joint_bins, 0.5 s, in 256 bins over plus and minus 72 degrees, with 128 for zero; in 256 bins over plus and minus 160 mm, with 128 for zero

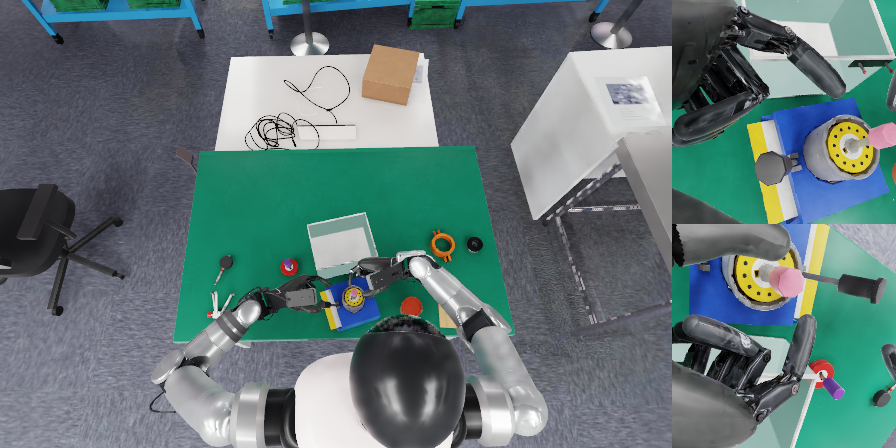R joints -41 -13 47 -73 4 49 -12, 320 -3 221, -65 56 -51, 67 74 -5, 41, tips 35 129 117, 45 143 147, 30 99 79, 7 105 80, -18 110 73. L joints -24 41 -45 -111 17 -20 14, 293 102 254, -47 -78 -42, -87 31 39, 77, tips 92 -97 125, 94 -157 139, 48 -91 76, 27 -99 79, 11 -103 74. Camera 51 53 1287, 42 0 -91, -4 -100 -2

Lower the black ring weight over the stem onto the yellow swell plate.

144 101 100 94 100 123 181 145 128 123 134 128 133 129 128 128 128 128 128 128 128 128 128 128 128 128 128 128 128 128 210 128 128 128 128 128 128 128 128 128 128 128 128 128 128 128
